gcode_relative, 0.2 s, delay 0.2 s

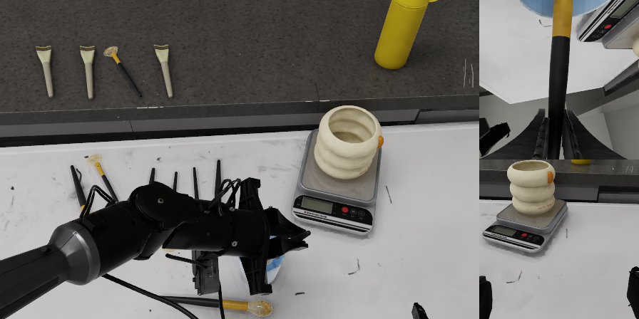R 178 -292 145, 95 5 -31, 6 -100 4, 100. L 274 -91 164, 17 -79 -59, 98 5 21, 10. Camera 8 -8 717, 59 -2 -81, -4 -100 0

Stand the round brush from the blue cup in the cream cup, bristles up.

T2 G91 G1 X-10.6 Y1.1 Z18.3 A2.1 B-2.0 C-1.8 S0.0
